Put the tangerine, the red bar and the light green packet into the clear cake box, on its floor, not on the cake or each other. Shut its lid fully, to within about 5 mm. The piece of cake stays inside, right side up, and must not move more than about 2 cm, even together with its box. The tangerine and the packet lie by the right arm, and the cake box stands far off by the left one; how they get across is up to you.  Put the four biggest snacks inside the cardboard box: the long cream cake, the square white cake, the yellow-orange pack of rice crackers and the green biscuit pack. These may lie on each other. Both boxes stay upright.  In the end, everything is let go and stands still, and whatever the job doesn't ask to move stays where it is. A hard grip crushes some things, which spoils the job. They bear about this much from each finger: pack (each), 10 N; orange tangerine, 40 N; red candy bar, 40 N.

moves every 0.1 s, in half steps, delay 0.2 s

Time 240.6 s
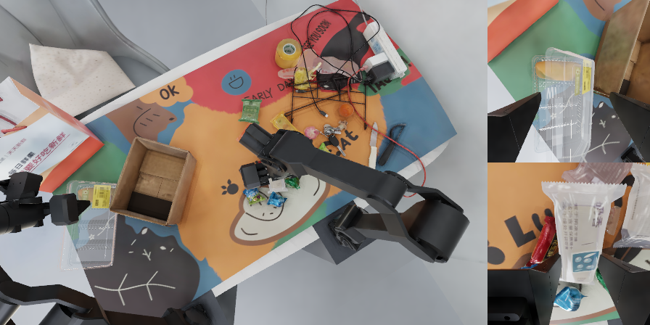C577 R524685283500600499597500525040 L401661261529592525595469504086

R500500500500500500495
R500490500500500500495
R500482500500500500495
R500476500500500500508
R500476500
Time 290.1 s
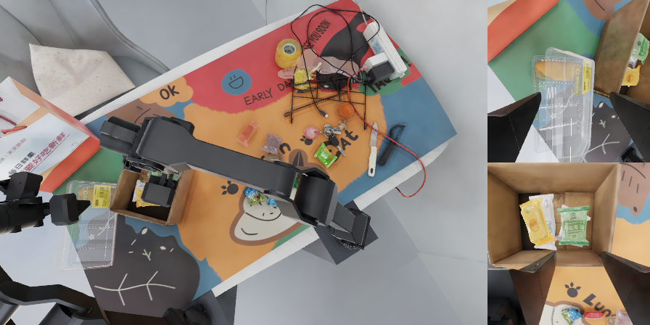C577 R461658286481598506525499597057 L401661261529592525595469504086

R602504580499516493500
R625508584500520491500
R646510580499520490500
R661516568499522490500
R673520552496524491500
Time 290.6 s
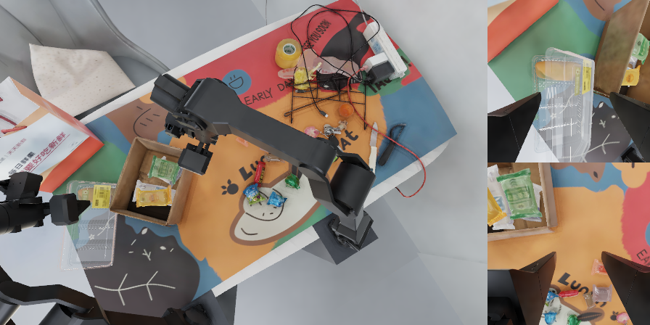C577 R488659305488599508539497592057 L401661261529592525595469504086

R676526530496524491500
R674530509493522492500
R667536489493522492500
R653538469492522493500
R633540456493520496500
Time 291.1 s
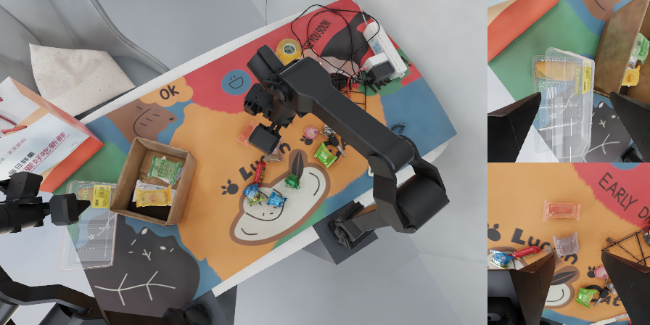C577 R531665311497600505557498582057 L401661261529592525595469504086

R614540449493520496500
R591538448493518496500
R569530452495514497500
R548524463496508500500
R526514478497504501500
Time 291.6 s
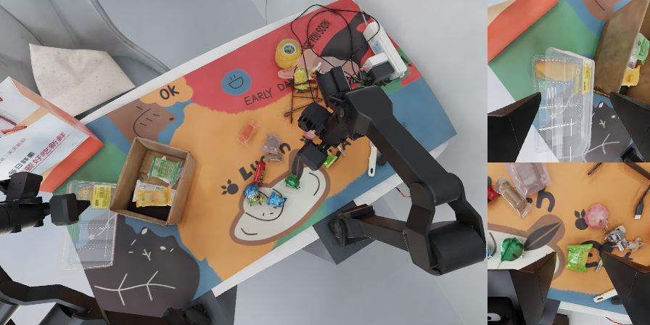C577 R558674299500600499570500572057 L401661261529592525595469504086

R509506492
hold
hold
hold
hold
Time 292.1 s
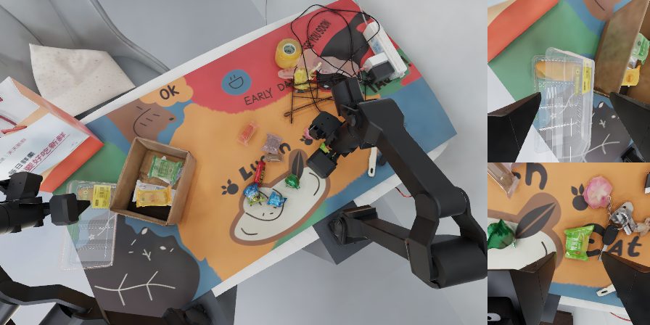C577 R562675296500600499571501571057 L401661261529592525595469504086

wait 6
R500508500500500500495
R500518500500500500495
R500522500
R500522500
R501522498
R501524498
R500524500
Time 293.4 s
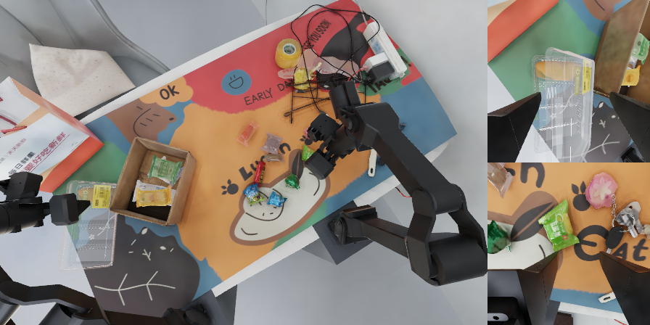C577 R562680296500600499571501571051 L401661261529592525595469504086

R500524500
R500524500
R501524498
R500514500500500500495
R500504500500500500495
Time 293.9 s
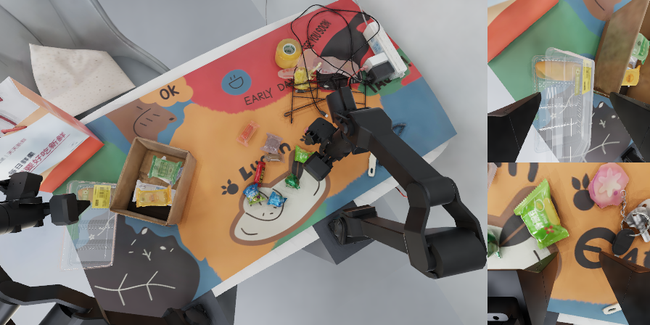C577 R562686296500600499571501571051 L401661261529592525595469504086

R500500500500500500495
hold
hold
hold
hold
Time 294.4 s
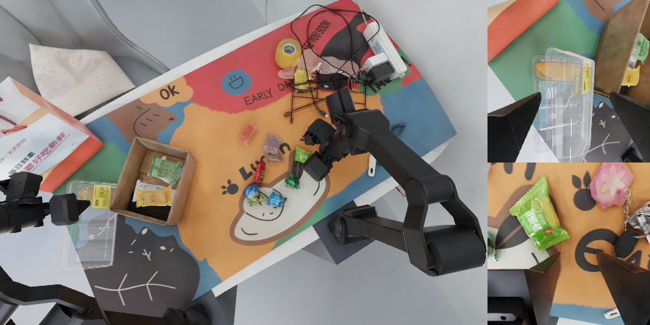C577 R562687296500600499571501571045 L401661261529592525595469504086

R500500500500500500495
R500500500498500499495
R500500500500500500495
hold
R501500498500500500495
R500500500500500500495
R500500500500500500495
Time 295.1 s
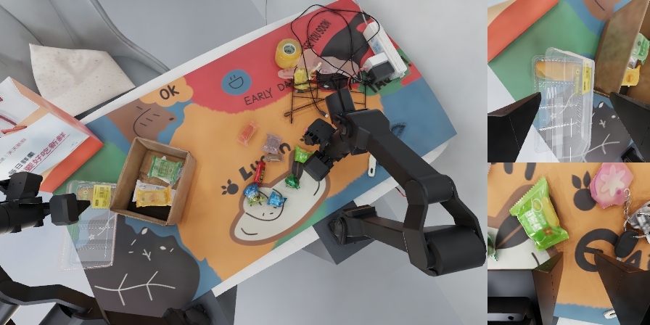C577 R562687296500600499571501571034 L401661261529592525595469504086

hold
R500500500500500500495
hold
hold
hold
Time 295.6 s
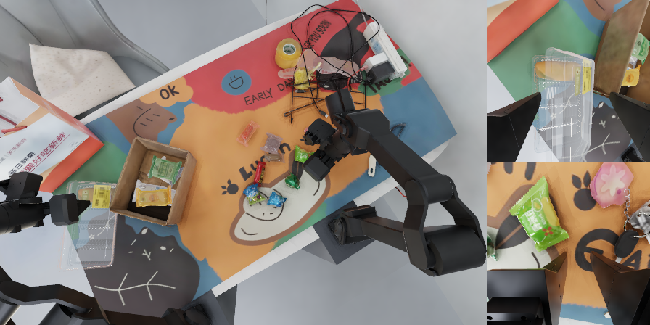C577 R562687296500600499571501571027 L401661261529592525595469504086

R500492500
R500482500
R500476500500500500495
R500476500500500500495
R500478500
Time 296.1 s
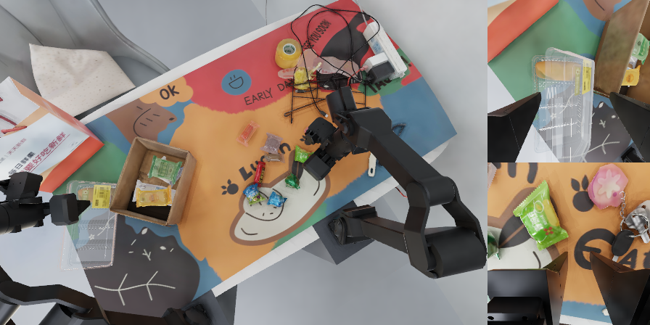C577 R562684296500600498571501571024 L401661261529592525595469504086

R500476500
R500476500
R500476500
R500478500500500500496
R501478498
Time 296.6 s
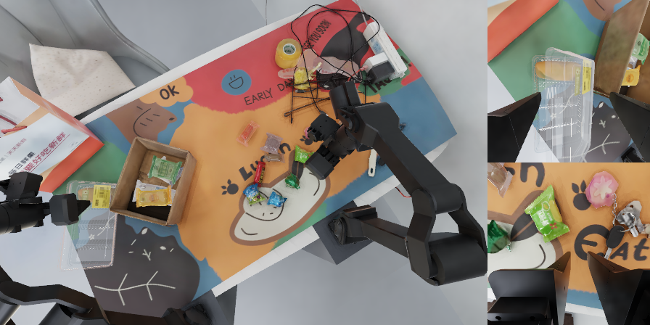C577 R562678296500600498571501571021 L401661261529592525595469504086

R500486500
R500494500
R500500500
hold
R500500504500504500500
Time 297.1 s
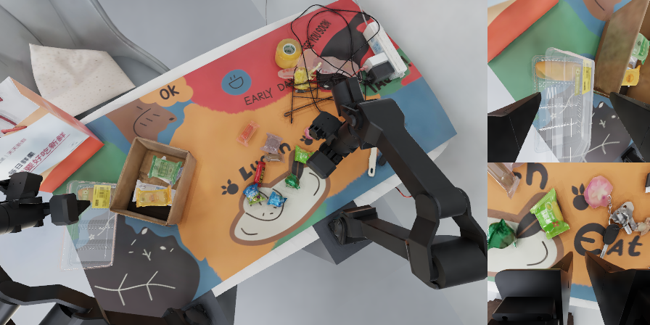C577 R562675296500600498571501571015 L401661261529592525595469504086

R501498510500510500500
R505494519500522500500
R509492528500534500500
R511490538502544501500
R513492542500550500500
R516492548500556500500
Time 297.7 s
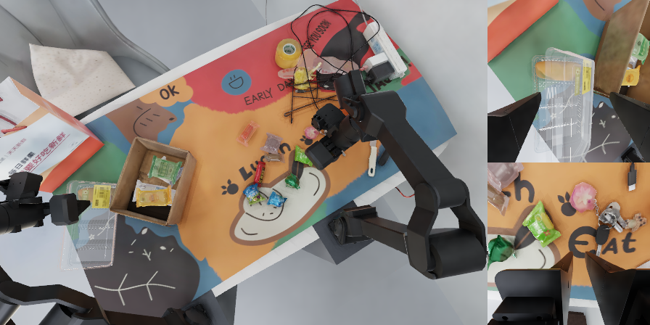C577 R563674301500600499584501554015 L401661261529592525595469504086

R521492553499562502500
R526494556501566503500
R528498557499566502500
R529498558499566502500
R531500554499566502500
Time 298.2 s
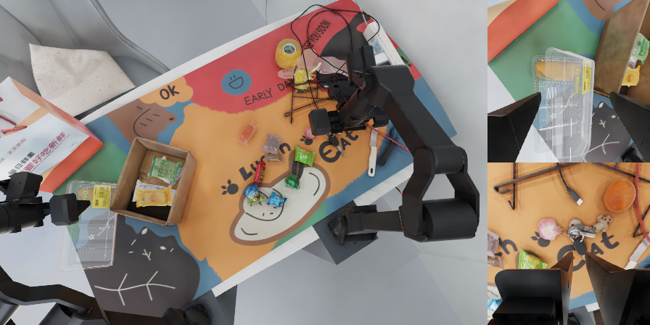C577 R568673315499600499600501503015 L401661261529592525595469504086

R533502551500564500500
R533504546500560500500
R531506543502554501500
R528506536501548503500
R524506530499538502500
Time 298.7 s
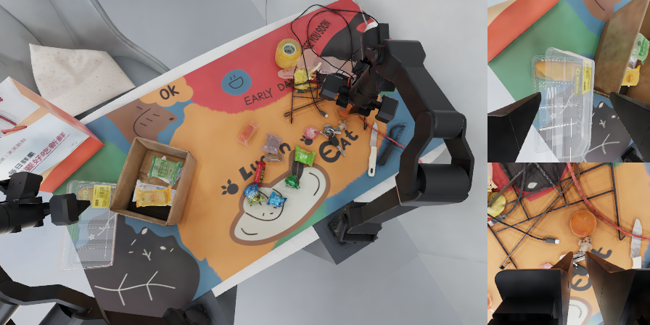C577 R575674327499600499587501451015 L401661261529592525595469504086

R519504522500528500500
R510504510500516500500
R504502505500506500500
hold
hold
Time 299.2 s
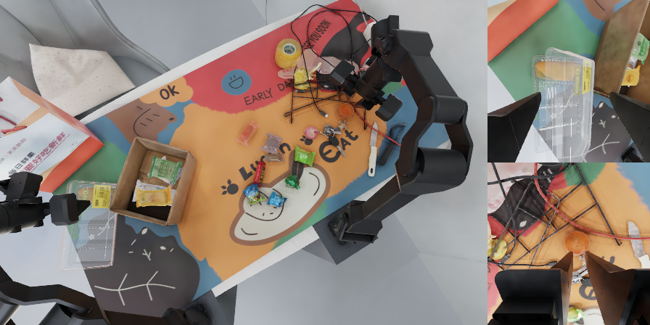C577 R579675332499600499575501433015 L401661261529592525595469504086

hold
hold
R500500500500500500515
R500500500500500500515
R500500500500500500506
hold
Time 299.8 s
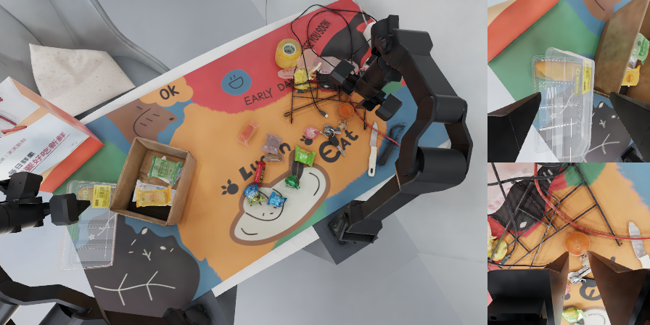C577 R579675332499600499575501433032 L401661261529592525595469504086

hold
hold
R500500500500500500512
R500502500500500500512
R500506500500500500513
R502510501
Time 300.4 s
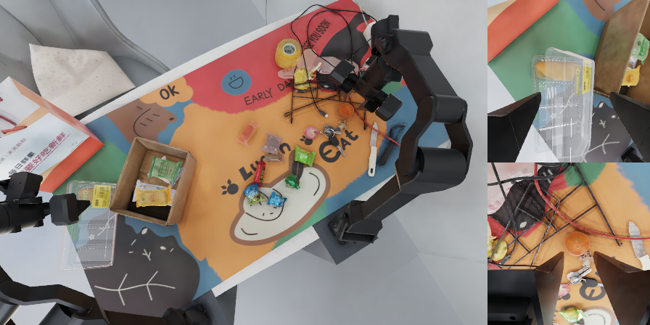C577 R579675332499600499575500433046 L401661261529592525595469504086

R502518501500500500505
R500522500
R500524500
R500524500
R500526500
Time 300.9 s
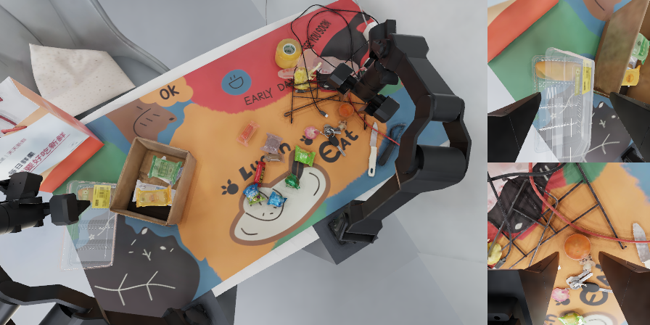C577 R579679332499600499575500433050 L401661261529592525595469504086

R500526500
R500526500
R500526500
R500514500500500500496
R500504500
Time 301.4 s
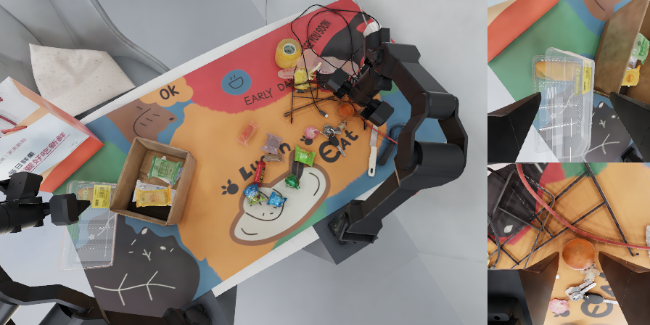C577 R579686332499600499575500433050 L401661261529592525595469504086

R499500502500500500495
hold
R499500502500500500495
R500498500500500500495
R500498500500500500495
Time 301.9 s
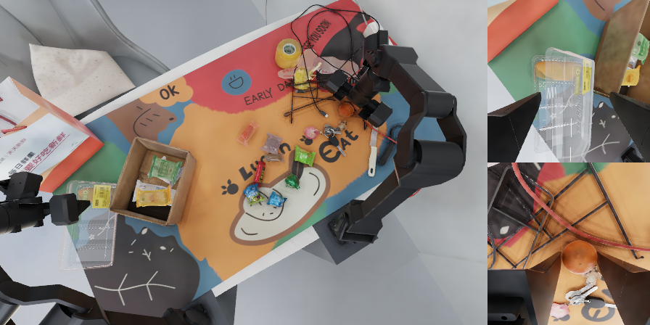C577 R579686332499600499575500433042 L401661261529592525595469504086

hold
R500500500500500500495
R500500500500502500495
R500500500500500500495
R500500500500500500495
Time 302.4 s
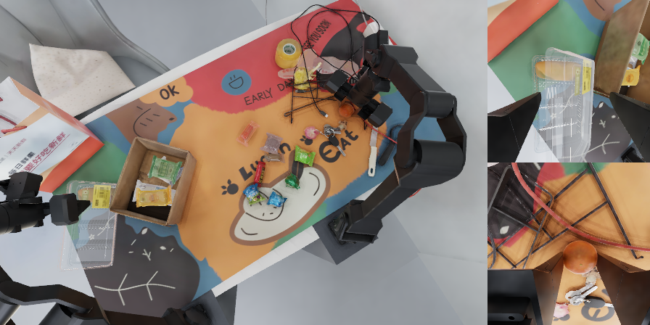C577 R579686332499600499575500433037 L401661261529592525595469504086

R500490500502500501495
R500482500500500500495
R500478500500500500508
R500478500
R500478500
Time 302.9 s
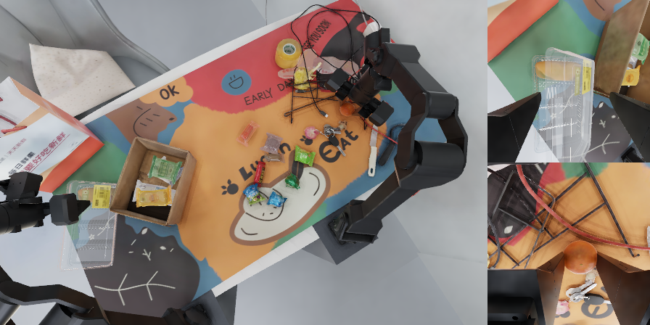C577 R579683332499600499575500433035 L401661261529592525595469504086

R500476500
R498476499
R498478499
R500478500
R501478498
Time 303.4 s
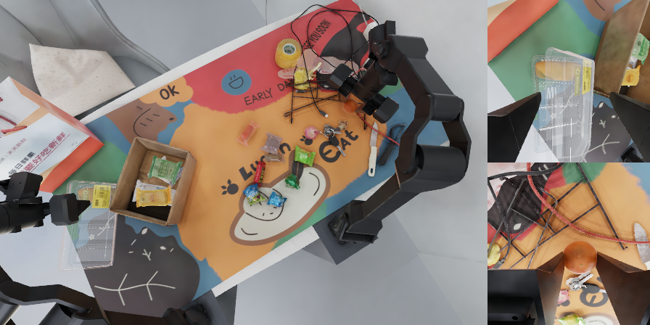C577 R579678332499600499574500433035 L401661261529592525595469504086

R501486498
R500494500
hold
hold
R491500500500498500500
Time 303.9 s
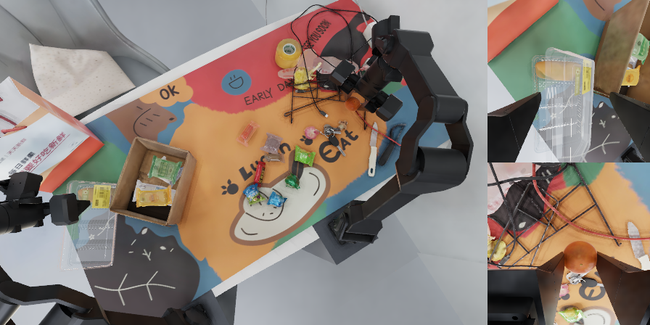C577 R579675332499600499575501433035 L401661261529592525595469504086

R468498500500488500500
R434496499500476500500
R405496493500464500500
R384496483500456500500
R367494471500450500500
R359492457500444500500
R356492442500440500500
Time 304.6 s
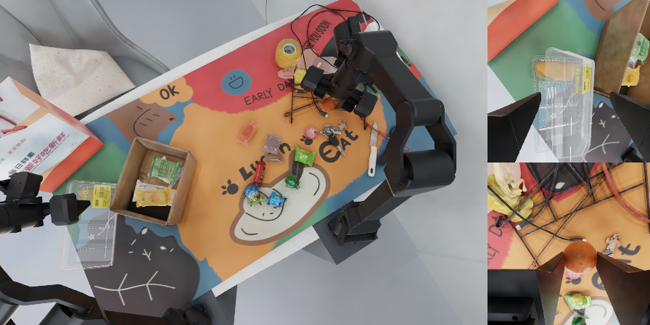C577 R555673329499600499592501460035 L401661261529592525595469504086

R364492428500440500500
R375492420500442500500
R391494416500446500500
R410496419500452500500
R428496427500460500500
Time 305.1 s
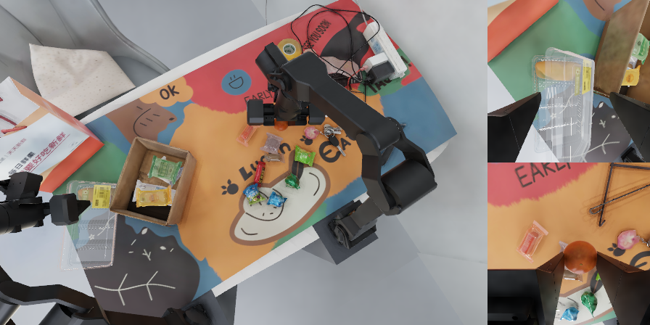C577 R523671311499600499599501510035 L401661261529592525595469504086

R450496442500470500500
R474498465500482500500
R492498486500494500500
hold
hold
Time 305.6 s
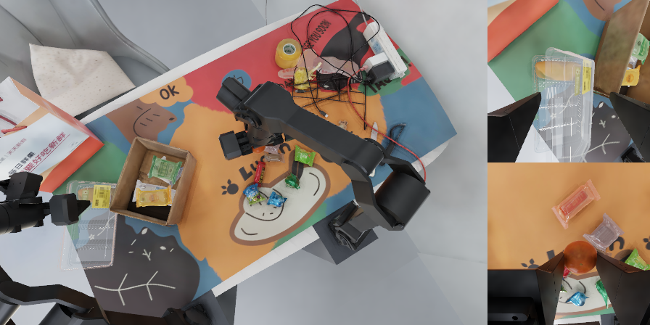C577 R512671299499600498595501532035 L401661261529592525595469504086

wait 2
R468512484500488500500
R411536450501466498500
R398546436501460498500
R443528463500478500500
R488508493
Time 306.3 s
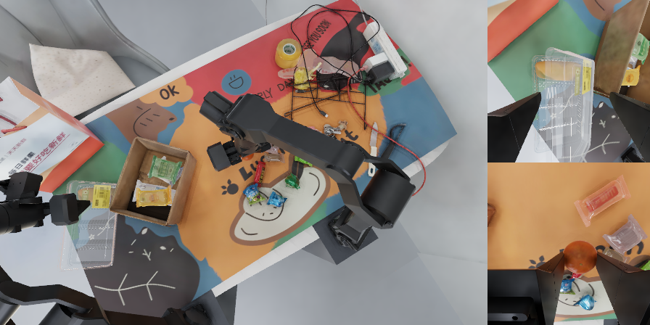C577 R499676291500600498587501549035 L401661261529592525595469504086

hold
hold
hold
R501508498
R500518500
R500524500
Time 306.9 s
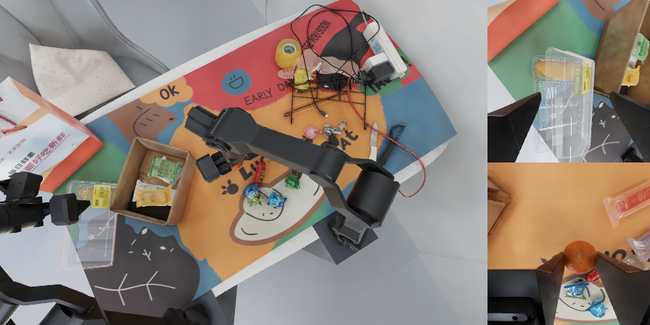C577 R497677290500600498587501550035 L401661261529592525595469504086

R500524500
R500522500
R500522500
R501524498
R501524498
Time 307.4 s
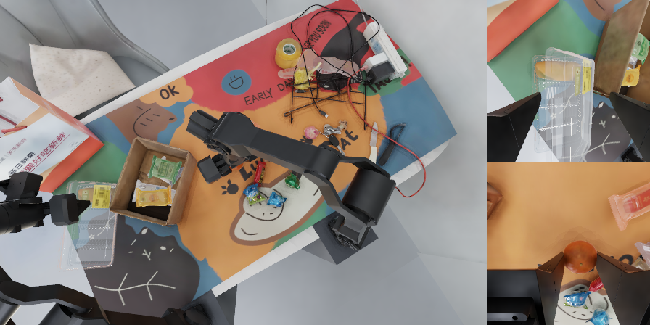C577 R497683291500600498587501550035 L401661261529592525595469504086

R501514498500500500514
R502506501500500500508
R502502501500500500506
hold
R500500500500500500505
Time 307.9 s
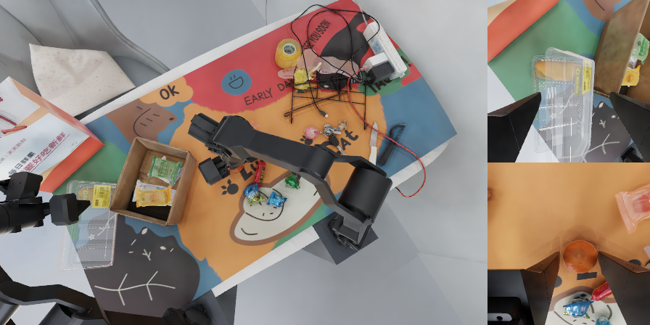C577 R497686290500600498587501550044 L401661261529592525595469504086

hold
R500492500
R500482500
R500476500
R500476500
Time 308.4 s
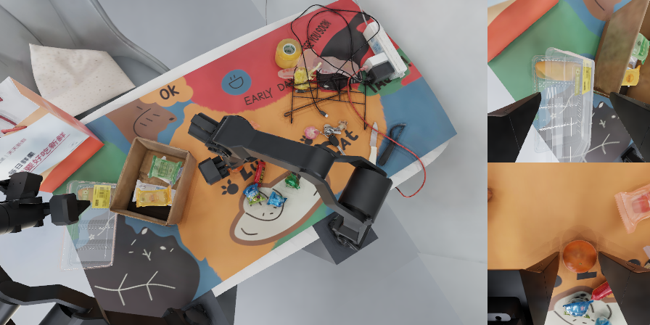C577 R497684290500600498587501550049 L401661261529592525595469504086

R500478500
R500478500
R500478500
R500476500
R500476500
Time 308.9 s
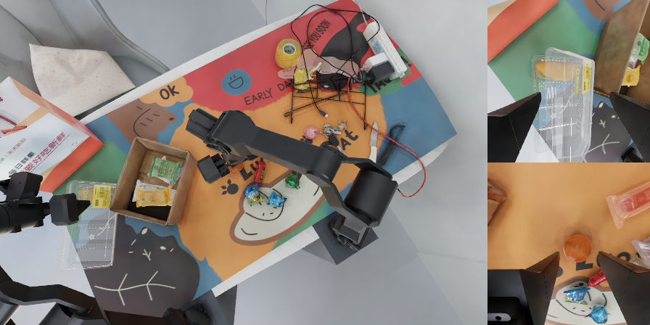C577 R497679290500600498587501550049 L401661261529592525595469504086

R501478498
R500486500
R500496500
hold
hold
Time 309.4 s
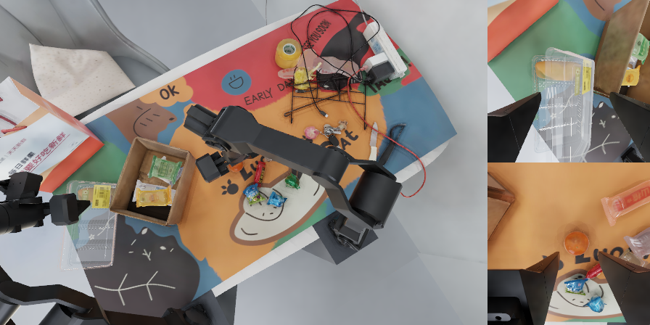C577 R498675290500600498587501550049 L401661261529592525595469504086

R502498505
R509488521503504504500
R521478544507510508500
R536468562509516512500
R552456580514520515500
R568446591518524517500
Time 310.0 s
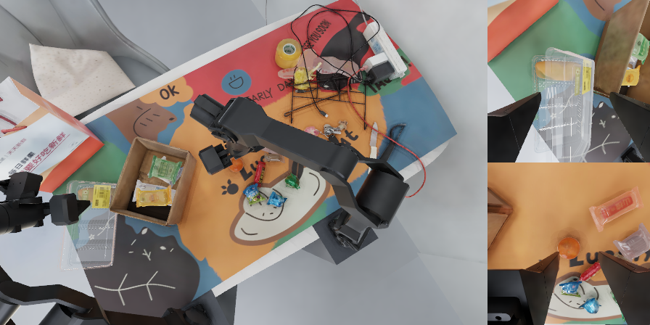C577 R501671298495600502589504545049 L401661261529592525595469504086

R587438598521526516500
R605432598525530516500
R624426593529532514500
R639422583533534511500
R652418568536536506500
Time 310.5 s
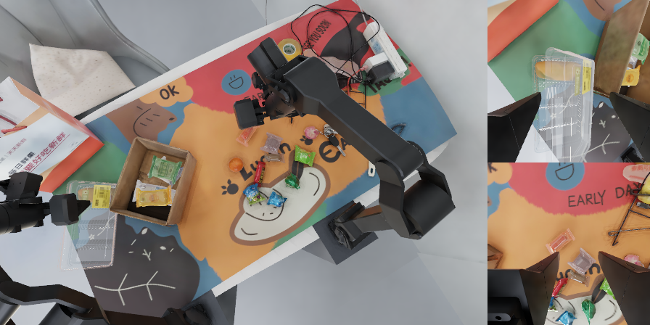C577 R524655322484596524597511523049 L401661261529592525595469504086

R661416549537536503500
R665416529537538500500
R664418510535538495500
R656422492533536491500
R643426475530534487500
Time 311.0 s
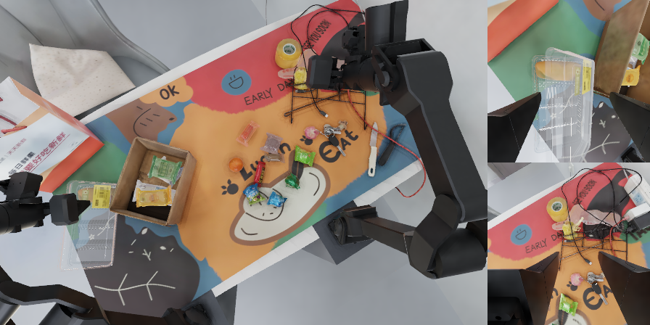C577 R564634334495582557599510494049 L401661261529592525595469504086

R629432463527532485500
R611440457525530484500
R589450456520524486500
R568458460516520488500
R548470467510516490500
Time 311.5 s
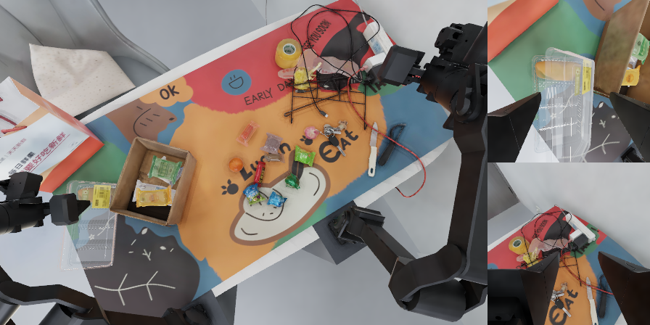C577 R595618326521566572595503470049 L401661261529592525595469504086

R527482481506508494500
R508494493
hold
hold
hold
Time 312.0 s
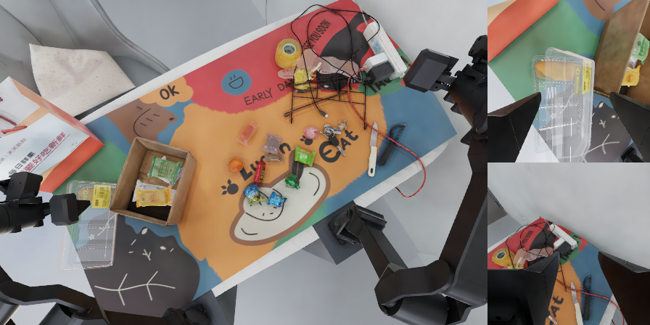C577 R602614321529561573593500463049 L401661261529592525595469504086

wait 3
L502510501
L501520503501502498500
L503526504
L502526505
L504526505
L509524505
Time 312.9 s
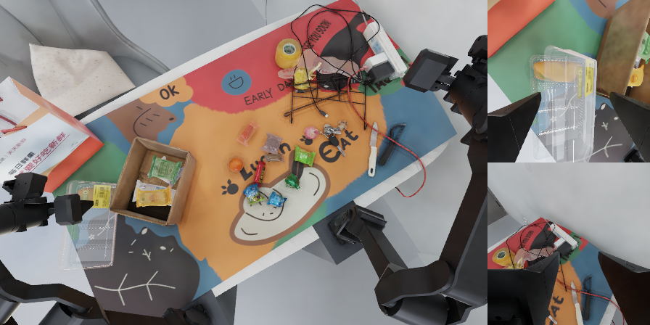C577 R602614321529561573593500463049 L401665262530592525595468503086

L511516504
L514512503
L515500502500500500495
L515492502500500500495
L512482500500500500490
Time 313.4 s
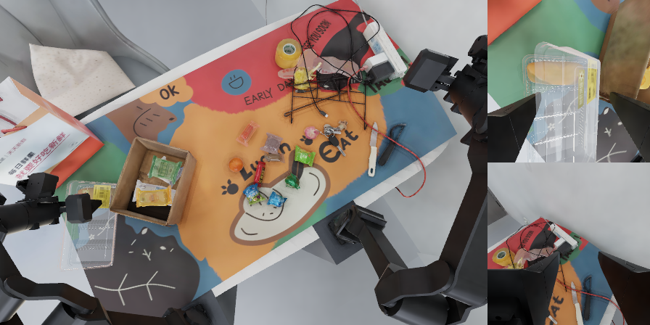C577 R602614321529561573593500463049 L404669262530592525595468503083

L510480499500500500494
L510476499500500500488
L510476499
L513478498500500500489
L515478497
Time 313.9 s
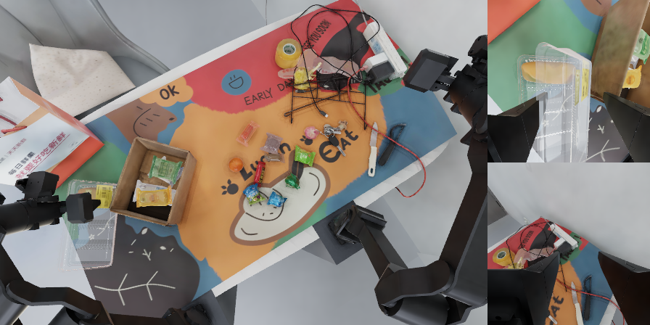C577 R602614321529561573593500463049 L406664262530592525595468503060

L517480498500500500493
L519480499
L520482497
L522484498
L522486498
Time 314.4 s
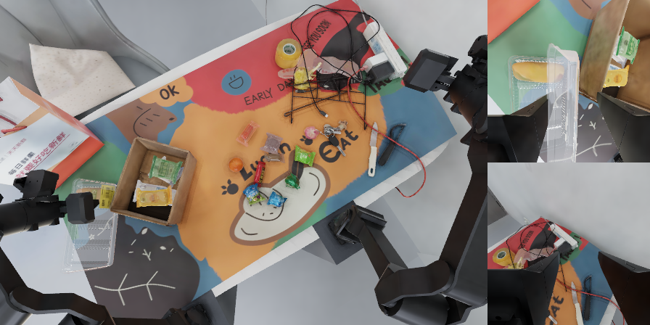C577 R602614321529561573593500463049 L411659262530592524595469503054

L522486498
L516486500
L510488499
L500486500
L496484500
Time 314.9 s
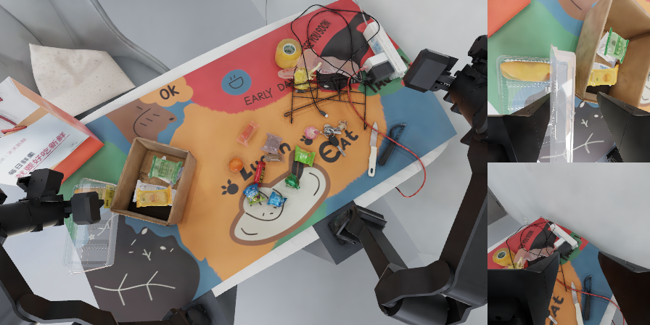C577 R602614321529561573593500463049 L415656262530592524595469503054

L494480499502500501500
L497478501503500504500
L497474501
L500472500503498504500
L500484500
